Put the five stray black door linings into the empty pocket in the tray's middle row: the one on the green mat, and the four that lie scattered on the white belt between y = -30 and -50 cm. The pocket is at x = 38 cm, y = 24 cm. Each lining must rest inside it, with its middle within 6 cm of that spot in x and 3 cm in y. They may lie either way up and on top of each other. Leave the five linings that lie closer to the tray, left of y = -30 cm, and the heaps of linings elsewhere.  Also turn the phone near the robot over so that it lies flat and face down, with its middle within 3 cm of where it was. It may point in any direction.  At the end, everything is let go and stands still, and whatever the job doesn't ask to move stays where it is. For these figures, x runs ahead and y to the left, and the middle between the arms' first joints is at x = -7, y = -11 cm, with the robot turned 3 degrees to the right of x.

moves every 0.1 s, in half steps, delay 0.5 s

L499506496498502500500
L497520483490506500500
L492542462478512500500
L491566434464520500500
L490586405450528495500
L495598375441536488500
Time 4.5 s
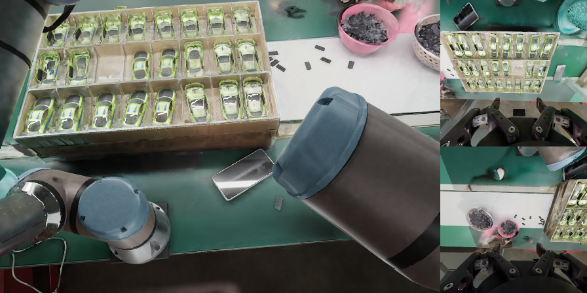C561 R607596408497588548401502489087 L427593389497587550400502491087

L502600348433540476500
L514594328431542464500
L530580314432542450500
L547558311436538436500
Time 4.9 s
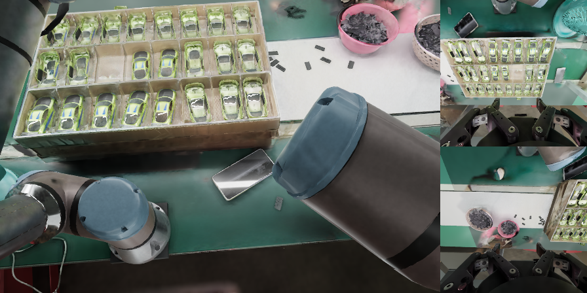C561 R607596408497588548401502489087 L426598385499590543400502495087

L562532318444532425500
L575504334455524417500
L581480358466514413500
L583462386478506415500
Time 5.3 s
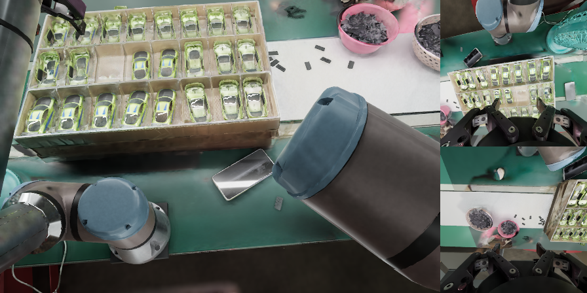C561 R607596408497588548401502489087 L426610368511598517401510509087

L576450414487498421500
L565446438494492428500
L554450461498490441500
L539460476501490458500
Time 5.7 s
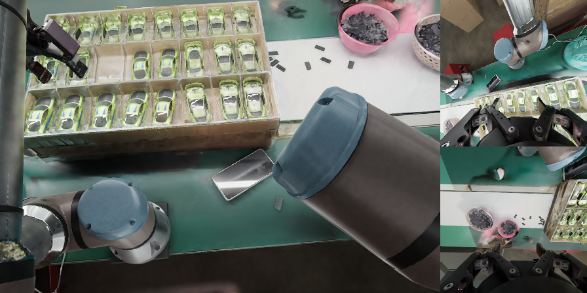C561 R607596408497588548401502489087 L432616346539592489410540517087

L524472488501492472500
L513482494501494484500
L506490499501496492500
L502494500
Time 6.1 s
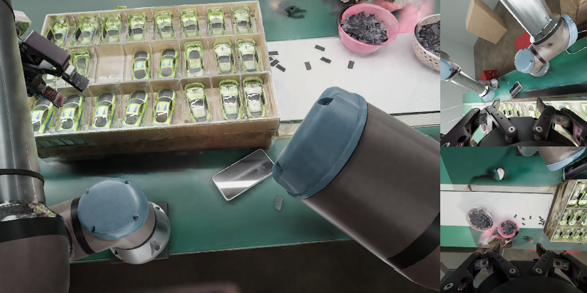C561 R607596408497588548401502489087 L441611334566573482429569514087

hold
hold
hold
R501510508498500502500
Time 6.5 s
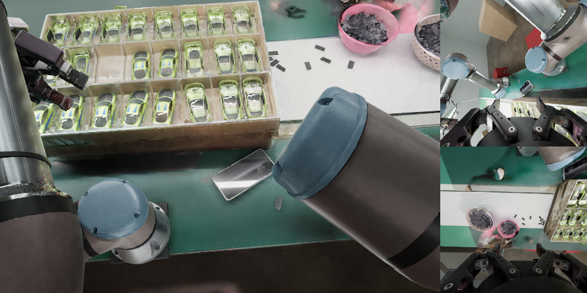C561 R607596408497588548401502489087 L445607332577562484439578512087

R503538531493500503500
R503582563484500507500
R493642600474498510500
R474704629463498512500
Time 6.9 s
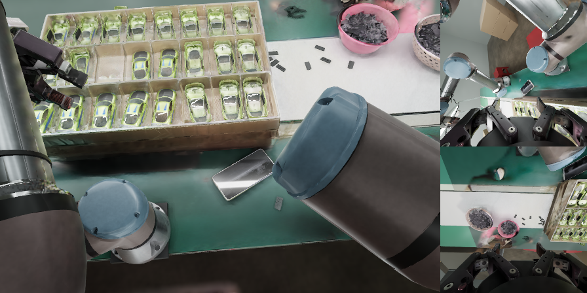C561 R607596408497588548401502489087 L445607332577562485439579512087

R471678609470498509500
R444724614462498506500
R410766608459498503500
R419722581467498500500
R388762570462496497500
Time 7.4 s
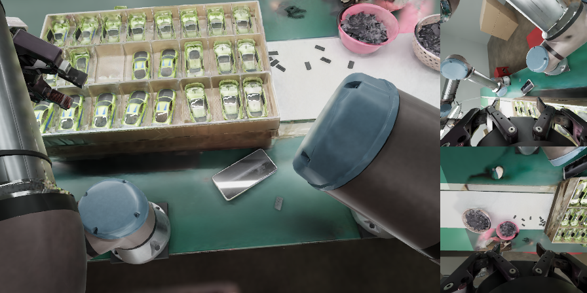C561 R608604414495590543401499489087 L445607332577562485440579512087

R411696544472498495500
R387732529469496493500
R371756508468496488500
R392708500473496489500
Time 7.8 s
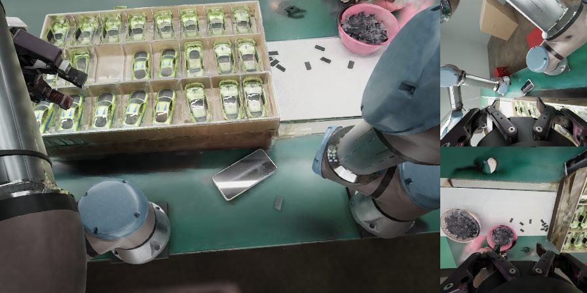C561 R602630429491595528401494489087 L445607332577562485440579512087

R388716481474496487500
R398692470478496486500
R416660467484498489500
R440614473489498492500
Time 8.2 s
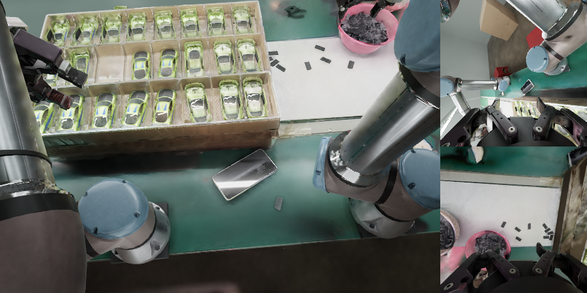C561 R590657436492599515401494488087 L445607332577562485439579512087

R463570481493498495500
R480538488
R491518494
R496510497
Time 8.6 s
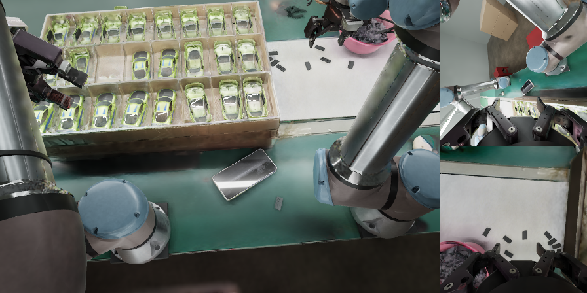C561 R577683435497600504401498487087 L445607332577562485439579512087

R498506498
hold
hold
hold
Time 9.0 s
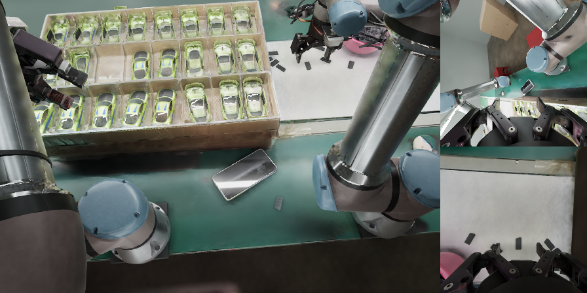C561 R571693432500600500401500486087 L445607332577562485439579512087

hold
hold
R500500502500500500460
R500502502500500500460
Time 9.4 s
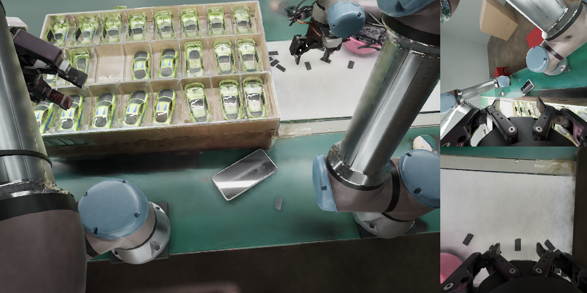C561 R571694432500600500401500486087 L445607332577562485439579512087

R499504504500500500460
R499504504
R499506506500500500460
R499506506500500500465
R499506506500500500480
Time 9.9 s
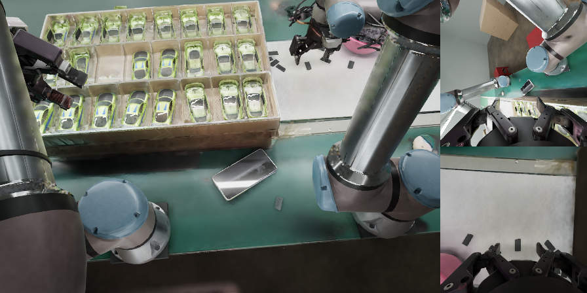C561 R571695432500600500401500486087 L445607332577562485439579512087

R499504506502498500480
R497504506502498500485
R497504506502498500495
R497506504
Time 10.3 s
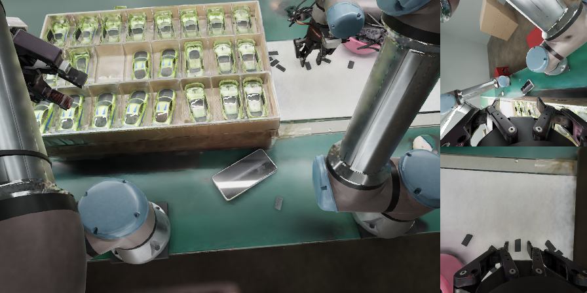C561 R571695432500600499401500486047 L445607332577562485439579512087

R498506502
R498506502
R500506500
R500504500
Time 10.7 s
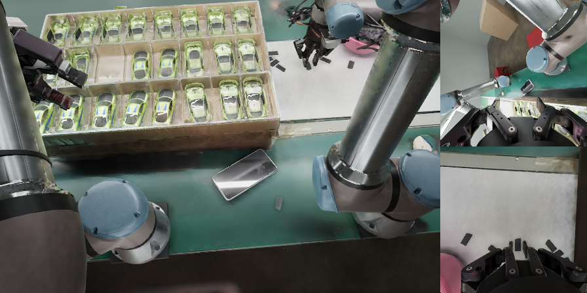C561 R571696433500600500401500486027 L445607332577562485439579512087

R500504500
hold
R500504500
hold
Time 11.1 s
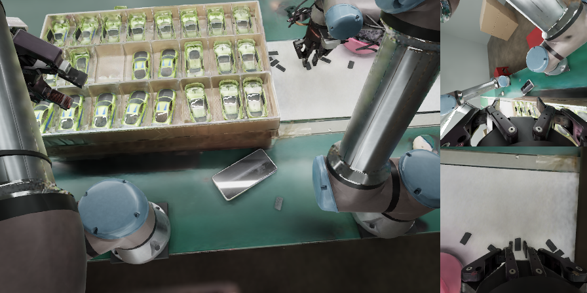C561 R571696433500600500401500485027 L445607332577562485439579512087

hold
R500502500
R500502500
R500502500
R500502500
R500504500
hold
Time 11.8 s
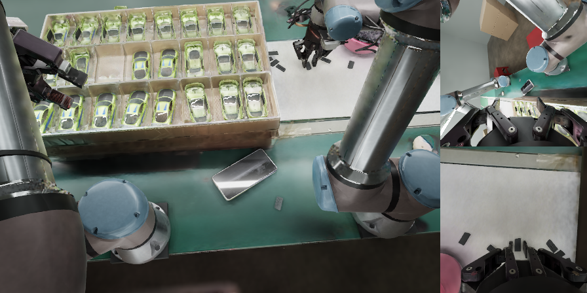C561 R571697433500600500401500485027 L445607332577562485439579512087

hold
hold
R500502500
hold
R500504500
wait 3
R500502500
hold
R500504500
hold
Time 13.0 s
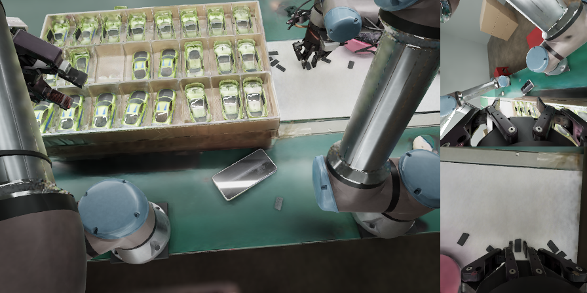C561 R570698433500600500401500485027 L445607332577562485439579512087

R500500500
hold
R500498498
R500496498
R500494498
R500492498
R500492500
R500492502
R500494502
R500498502
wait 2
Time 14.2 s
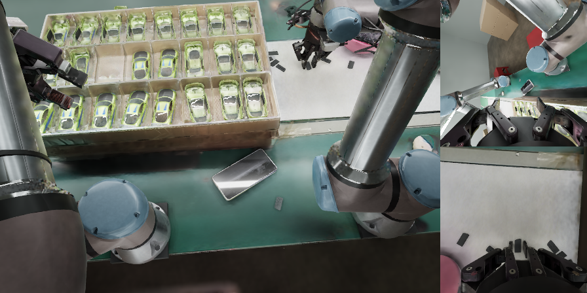C561 R571698433500600500401500485027 L445607332577562485439579512087

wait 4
R500502500
hold
R500506500
R500506498
R500506498
R500506498
R500504498
hold
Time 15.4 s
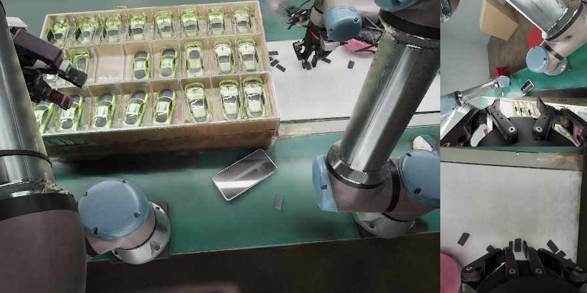C561 R571698433500600500401500485027 L445607332577562485439579512087

hold
hold
hold
hold
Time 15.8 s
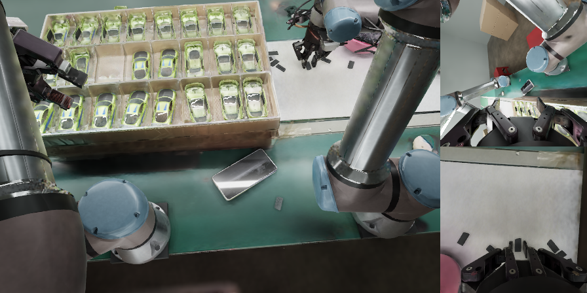C561 R571698433500600501401500485027 L445607332577562485439579512087

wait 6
R500496498
R500492498
R500496498
R500498498
hold
hold
R500498502500500500493
R500498502500500500493
R500498502500500500486
R500498500500500500486
R500498500500500500483
R500500500500500500486
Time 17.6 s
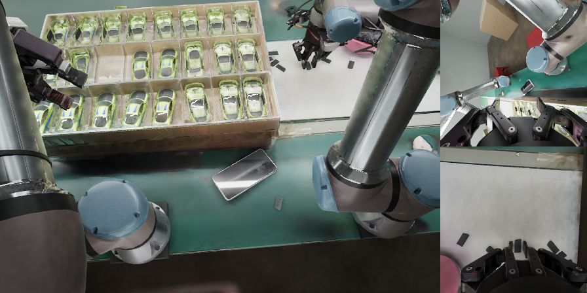C561 R571698433500600500401500485027 L445607332577562485439579512087

R500500500500500500490
R500500500500500500492
R500496500500500500492
R500494500500500500492
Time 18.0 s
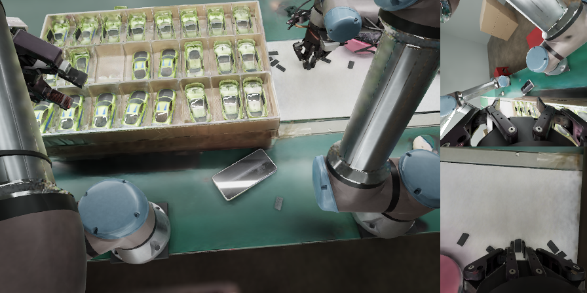C561 R571698433500600500401500485019 L445607332577562485439579512087

R498472500
R498452500
R482414497500488500490
R466382494500476500490
R453358492500466500490
R443342490500458500490
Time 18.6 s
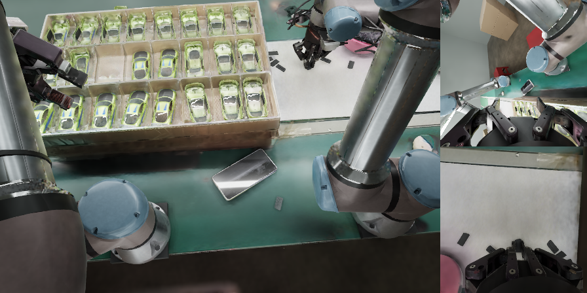C561 R571698433500600500401500485015 L445607332577562485439579512087

R439340489500456500490
R437342487500456500490
R447368489500462500490
R457394491500470500490
